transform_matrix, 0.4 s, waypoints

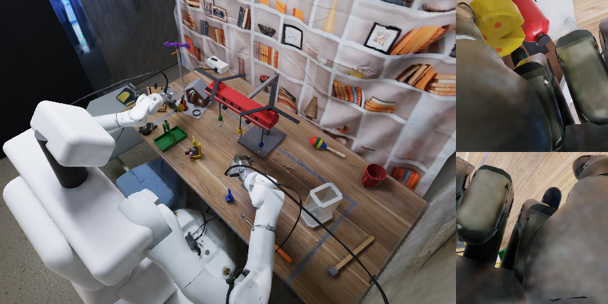R 457 -133 180, 73 11 -67, 6 -99 -10, 22, tips -41 -145 241, -40 -175 241, -18 -139 143, 9 -133 147, 29 -139 138. L 535 426 101, 16 11 -98, 83 53 19, 44, tips -16 148 234, -17 201 233, 1 151 133, 23 148 131, 42 154 122. Camera -56 -562 1185, 42 43 -80, 72 -70 0
right matrix: 0.680 0.057 0.731 0.457 -0.035 -0.993 0.110 -0.133 0.732 -0.100 -0.674 0.180; gripper: 0.022; thumb: -0.041 -0.145 0.241; index: -0.040 -0.175 0.241; middle: -0.018 -0.139 0.143; ring: 0.009 -0.133 0.147; little: 0.029 -0.139 0.138
left matrix: -0.537 0.828 0.159 0.535 0.844 0.526 0.108 0.426 0.006 0.193 -0.981 0.101; gripper: 0.044; thumb: -0.016 0.148 0.234; index: -0.017 0.201 0.233; middle: 0.001 0.151 0.133; ring: 0.023 0.148 0.131; little: 0.042 0.154 0.122

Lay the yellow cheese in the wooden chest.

right gripper: 0.024; thumb: -0.041 -0.146 0.241
left matrix: -0.847 0.516 0.129 0.515 0.530 0.840 0.120 0.502 -0.047 0.170 -0.984 0.101; gripper: 0.027; index: -0.017 0.202 0.233
